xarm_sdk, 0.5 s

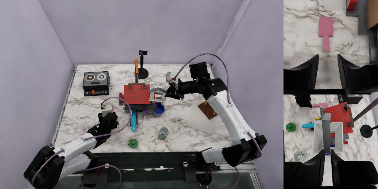R 285 -101 303, 22 83 -52, 97 -12 22, 12. L 255 220 57, 83 7 -56, 9 -100 1, 43. Camera -158 45 954, 56 -2 -83, -2 -100 2
right.set_servo_cartesian([284.6, -100.6, 303.0, 156.6, -55.8, 102.9])
right.set_gripper_position(116)
left.set_servo_cartesian([255.1, 220.3, 57.1, 179.1, -56.1, 6.0])
left.set_gripper_position(414)

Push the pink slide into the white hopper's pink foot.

right.set_servo_cartesian([272.4, -78.5, 302.9, 156.6, -56.8, 113.6])
right.set_gripper_position(0)
left.set_servo_cartesian([261.3, 229.8, 51.0, 180.3, -55.7, 5.5])
left.set_gripper_position(411)
